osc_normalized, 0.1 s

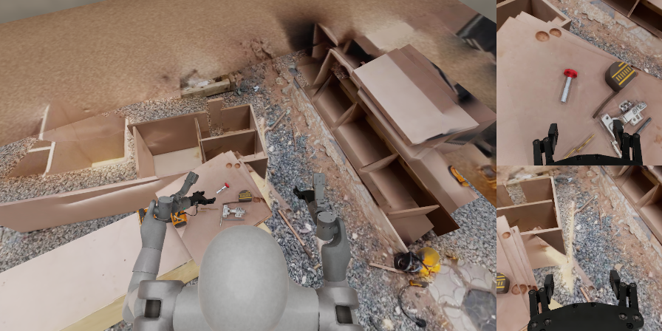R 472 -232 271, 82 9 -56, 12 -99 2, 70. L 477 214 115, 52 -55 -66, -51 -81 27, 70. Camera -3 8 1272, 50 1 -87, 5 -100 1

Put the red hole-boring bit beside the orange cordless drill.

[0.000, 0.000, 0.000, 0.000, 0.000, 0.000, -1.00, 0.031, -0.115, -0.068, 0.063, 0.035, -0.059, -1.00]
